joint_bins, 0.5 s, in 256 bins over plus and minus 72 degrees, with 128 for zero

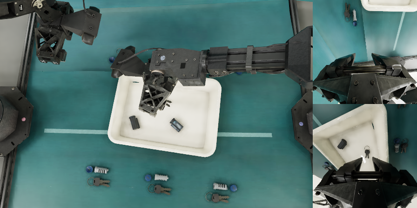R joints -8 29 -6 1 67 17, 72 -2 57, 0 -2 -100, 90 -44 1, 35. L joints 41 -11 34 0 67 48, 178 255 130, -1 2 -100, -99 13 1, 60. Camera -179 -3 797, 29 2 -96, 2 -100 -2

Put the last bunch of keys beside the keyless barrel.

128 133 131 128 120 128 151 128 128 128 128 128 128 255
